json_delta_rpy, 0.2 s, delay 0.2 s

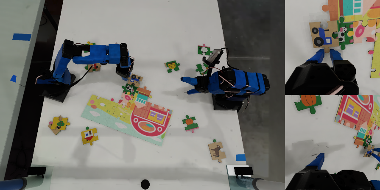R -4 -168 58, -2 58 -82, -7 81 58, 114. L 38 63 37, 0 0 -100, -93 37 0, 10. Camera -262 -18 636, 37 2 -93, 8 -100 1

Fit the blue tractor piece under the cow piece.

{"left": {"position": {"x": 0.2, "y": -0.2, "z": -3.1}, "rotation": {"roll": 0.2, "pitch": 0.1, "yaw": 0.0}, "grip": 0.07}}
